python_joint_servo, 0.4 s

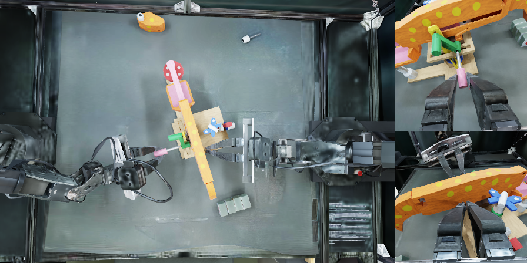R joints -1 -10 61 0 -37 2, 2 -61 168, 0 97 -25, 100 -1 -3, 0. L joints -19 -6 49 -82 -34 71, -8 66 132, 30 -80 -52, -95 -22 -21, 12. Camera 10 10 846, 5 -6 -100, 1 -100 6
right.servo_j([-0.011, -0.170, 1.058, 0.003, -0.654, 0.039])
right.gripper.move(0.000)
left.servo_j([-0.329, -0.102, 0.851, -1.432, -0.600, 1.243])
left.gripper.move(0.012)

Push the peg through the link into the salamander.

left.servo_j([-0.309, -0.079, 0.821, -1.424, -0.587, 1.249])
left.gripper.move(0.000)
